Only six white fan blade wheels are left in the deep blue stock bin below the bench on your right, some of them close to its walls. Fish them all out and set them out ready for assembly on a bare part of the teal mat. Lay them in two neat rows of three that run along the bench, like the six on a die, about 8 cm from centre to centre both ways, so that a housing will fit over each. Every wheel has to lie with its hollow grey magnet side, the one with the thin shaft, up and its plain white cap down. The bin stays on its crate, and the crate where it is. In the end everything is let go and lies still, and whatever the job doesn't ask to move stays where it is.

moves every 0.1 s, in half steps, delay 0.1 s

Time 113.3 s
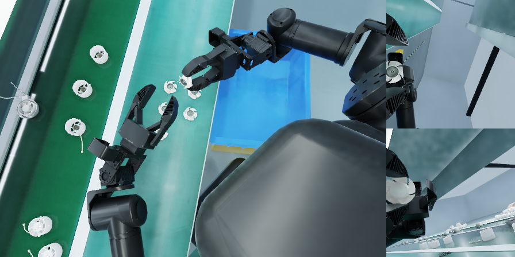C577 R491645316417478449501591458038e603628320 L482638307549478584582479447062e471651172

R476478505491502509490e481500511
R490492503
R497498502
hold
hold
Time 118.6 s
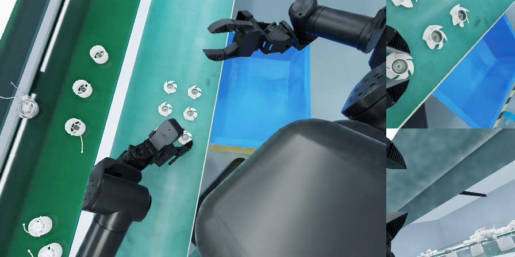C577 R506645343408469475483588456062e609619323 L493688287552576539559501420038e441634182

hold
L500500497498500501526
L500498497500500500526
L499478498503500500520
L495462496503500500507
L480432480513500501500
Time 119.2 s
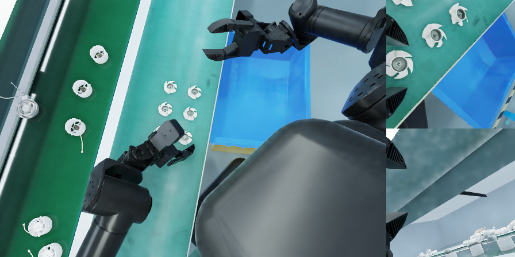C577 R506645343408469475483588456062e609619323 L494686286551576539559501419061e441633180

L465410461523500501500
L447416434530500500500
L436428415536500501500
L437458417528498502500
L451474429521500502500
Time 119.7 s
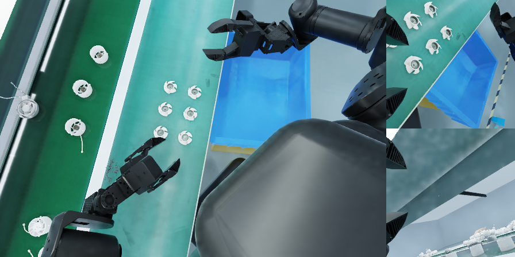C577 R506645343408469475483588456062e609619323 L482666272551564557559521422062e437617155

L468488452513500501500
L476496468506500501500
L489498485
L494502495
hold
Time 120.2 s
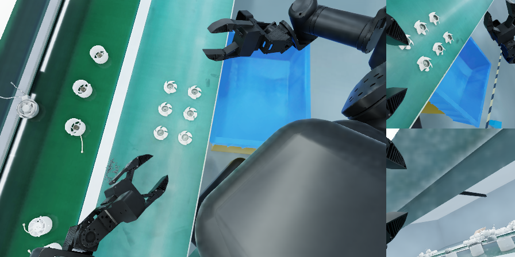C577 R506645343408469475483588456062e609619323 L476664263551559562559529424062e437601143

hold
hold
hold
hold
hold
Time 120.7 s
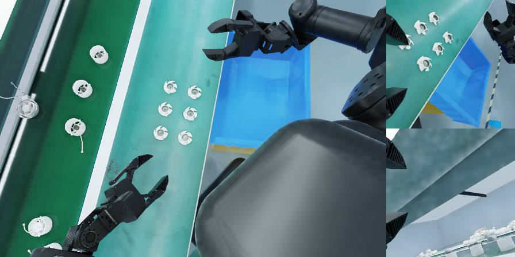C577 R506645343408469475483588456062e609619323 L476664263551559562559529424062e437601143

hold
hold
hold
hold
hold
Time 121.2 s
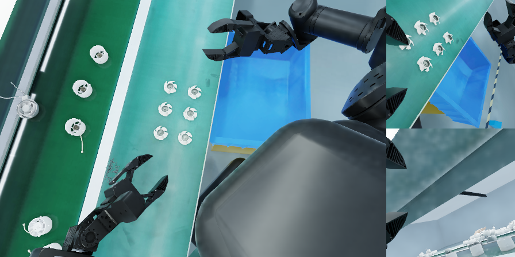C577 R506645343408469475483588456062e609619323 L476663263551559562559529424062e437600143

hold
hold
hold
hold
hold
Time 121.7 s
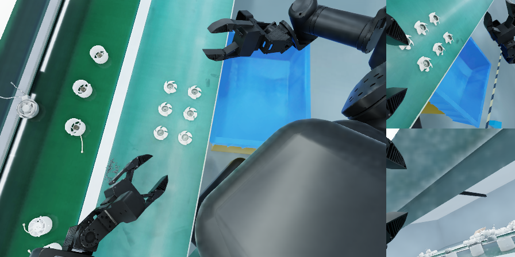C577 R506645343408469475483588456062e609619323 L476663263551559562559529424062e437600143

done
